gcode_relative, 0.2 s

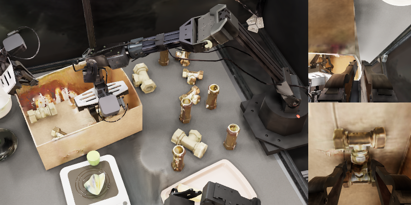R 152 18 21, -19 -4 -98, 17 -99 1, 40. L 271 194 123, 14 -67 -73, 98 19 1, 6. Camera -609 108 1022, 61 -19 -77, -29 -96 0

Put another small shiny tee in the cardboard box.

T1 G91 G1 X0.1 Y0.5 Z11.1 A0.0 B0.0 C0.0 S40.1
T2 G91 G1 X0.0 Y0.0 Z0.0 A0.0 B0.0 C0.0 S0.0
